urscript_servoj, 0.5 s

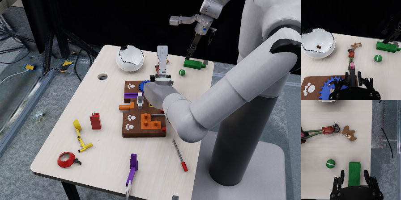R joints 20 78 -70 -115 100 20 -37, 268 -339 78, 29 1 -96, 1 -100 -1, 55. L joints -41 20 89 -73 -42 3 -11, 368 -142 76, 22 -84 -50, -97 -26 0, 25. Camera 167 853 984, 17 -67 -72, -97 -24 0
servoj([0.3460, 1.3595, -1.2293, -2.0113, 1.7451, 0.3570, -0.6501]) # right
rq_move(56) # right
servoj([-0.7156, 0.3564, 1.5571, -1.2685, -0.7321, 0.0572, -0.1956]) # left
rq_move(162) # left

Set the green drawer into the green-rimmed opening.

servoj([0.3388, 1.3269, -1.2341, -1.9756, 1.7810, 0.3534, -0.6763]) # right
servoj([-0.7172, 0.3564, 1.5556, -1.2697, -0.7330, 0.0554, -0.1952]) # left
